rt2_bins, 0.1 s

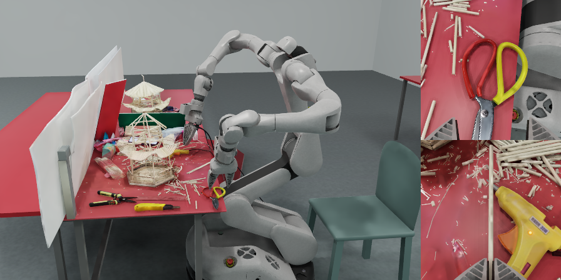R 464 -224 72, 30 21 -93, 58 -82 1, 3. L 355 336 92, 6 -46 -89, -99 -14 0, 64. Camera 539 1788 822, -10 -93 -34, -99 10 0

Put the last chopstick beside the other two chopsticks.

0 115 146 125 128 129 134 254 128 128 128 128 128 128 115
